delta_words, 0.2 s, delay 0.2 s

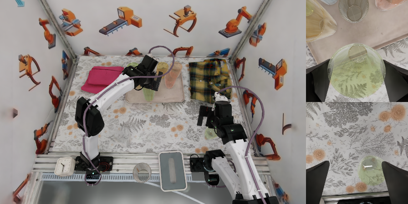R 293 804 334, 5 75 66, 99 2 -11, 95. L -19 773 532, 22 79 57, 94 -1 -35, 84. Camera 946, 0 88 48, 100 0 0

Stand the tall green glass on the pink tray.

R right 22 down 9 near 41 tipnear 2 cw 2 tipright 1 L left 7 down 5 away 18 tipaway 1 ccw 4 tipleft 1 close 41
